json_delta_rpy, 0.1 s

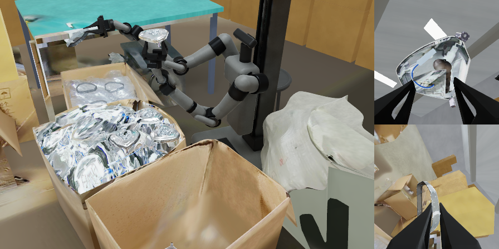R 719 -254 906, 100 8 -4, 7 -39 92, 13. L 449 -9 915, 0 0 100, -91 41 0, 67. Camera 838 1499 1514, -28 -78 -56, -94 34 0

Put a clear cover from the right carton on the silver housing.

{"right": {"position": {"x": -9.0, "y": 19.1, "z": 13.5}, "rotation": {"roll": -0.9, "pitch": -1.4, "yaw": 4.0}, "grip": 0.00}, "left": {"position": {"x": 0.0, "y": -1.2, "z": -0.2}, "rotation": {"roll": 0.0, "pitch": -0.1, "yaw": -0.3}, "grip": 0.30}}
